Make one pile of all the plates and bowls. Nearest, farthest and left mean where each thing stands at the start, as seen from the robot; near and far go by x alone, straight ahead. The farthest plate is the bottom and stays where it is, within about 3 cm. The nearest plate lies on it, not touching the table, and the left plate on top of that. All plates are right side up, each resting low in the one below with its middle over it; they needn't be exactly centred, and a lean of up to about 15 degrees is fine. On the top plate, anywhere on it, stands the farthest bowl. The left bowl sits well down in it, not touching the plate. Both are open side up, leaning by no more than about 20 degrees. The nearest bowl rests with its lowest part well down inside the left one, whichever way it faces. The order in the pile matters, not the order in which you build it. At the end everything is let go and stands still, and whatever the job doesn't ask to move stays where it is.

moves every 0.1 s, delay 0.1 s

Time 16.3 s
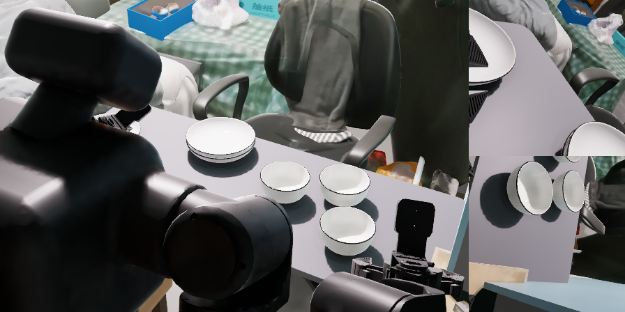C535 R570684422520560577597498476108e503669315 L434705555505555584563564455025e377672441

L496513513
L495518519
L493519518
L494516516
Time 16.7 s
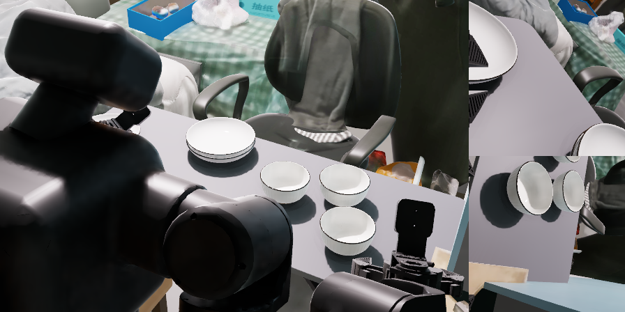C535 R570684422520560577597498476108e503669315 L432712561505555584562564455025e377672442

L496510512
L497506508
L499502504
hold
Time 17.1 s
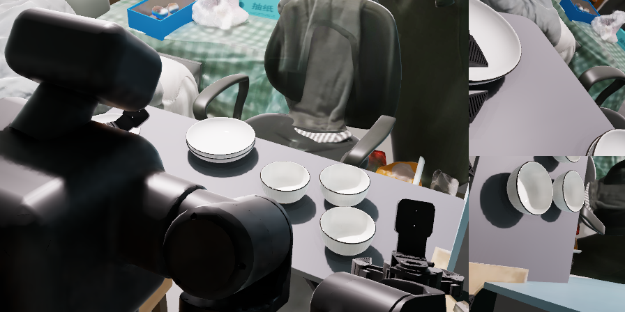C535 R570684422520560577597498476108e503669315 L431715564504555583562564455025e378671444

hold
hold
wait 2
R501500506500500500460 L500500500500500500475
R501501513500500500460 L500500500500501500475
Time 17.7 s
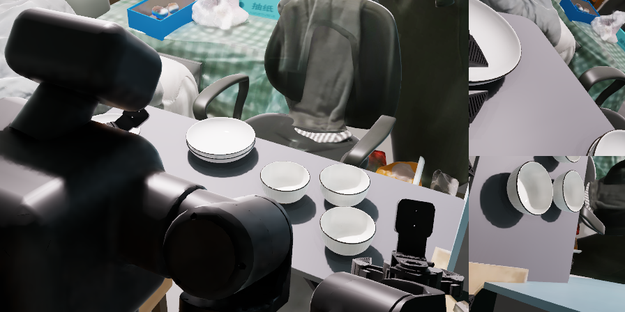C535 R570685423521560577597498476104e505670317 L431715565505555584563564455018e378671444

R502502527499499501460 L500500500500500500483
R503502538499499502460 L499499500500500501492
R506500554500499502460 L500494500500500501492
R506501564499498503465e545507555 L500488500500500500492
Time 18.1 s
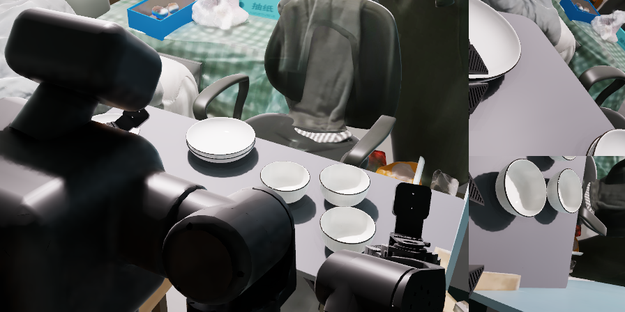C535 R572687436519562576597500476048e515673330 L431715564504555583562564454009e378671444

R506500571498497504479e545501563 L507475500502502500492
R507499572498498504491 L513464500503505501491
R507499574499498504500 L532463496504509501492
R506499573499498504500 L546465492505512502492
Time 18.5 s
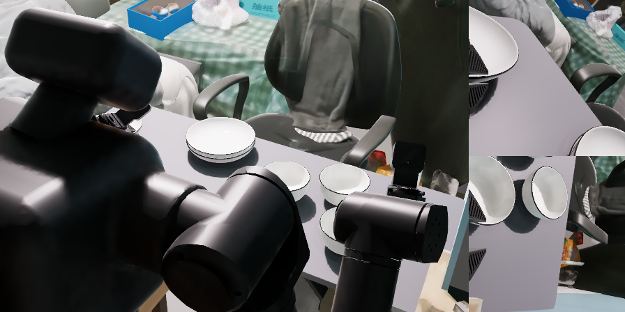C535 R574688464513566574597505478027e528672355 L437706563509554583559565451009e377669447

R506501572498498504500 L557477488504515502492
R506500573498498504500 L559484488505516503492
R506503569498498504500 L559489488506515503492
R505506565499499503500 L558490488505514503492
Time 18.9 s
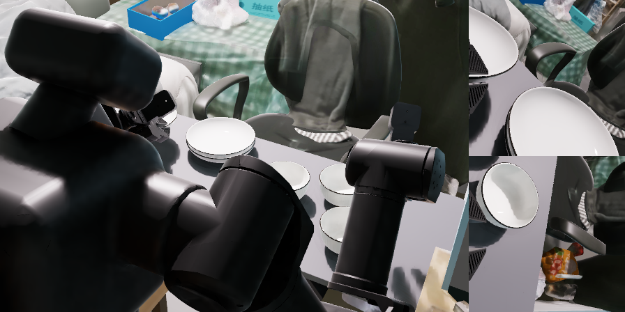C535 R576691496507569572597511480027e534664380 L463700557527551582543570442009e381666452

R504512549499499502500 L550491490504511502492
R500517538499499502500e508480523 L542490492504509501492
R501517522e508487511 L528492496503505501492
R502513510 L519493498502503500492
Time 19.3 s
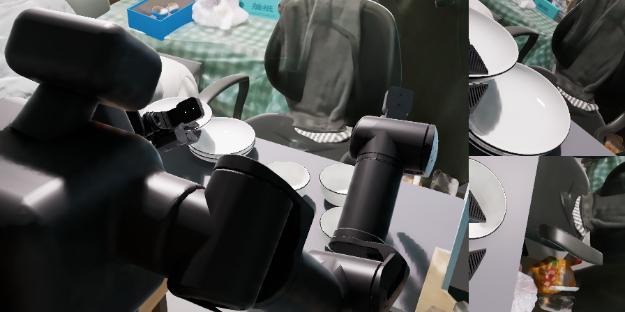C535 R576697509505570571597513481027e536657391 L477699554534550580535572440009e386666455

R502506503 L509493501
R500502501 L503494502
L501494502
L501494502
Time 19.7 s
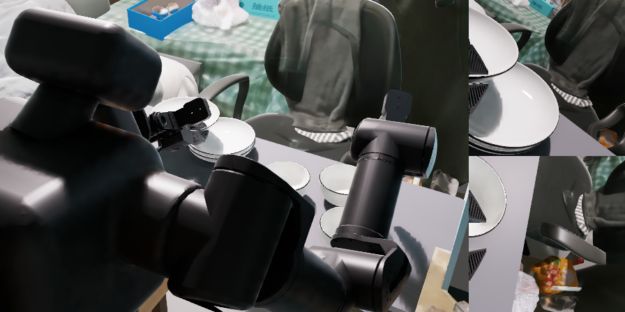C535 R576698510505570571597512480027e536656391 L479699553535549580535572440009e388665455

L501494502
L501495502
L501497501
L500498501
hold
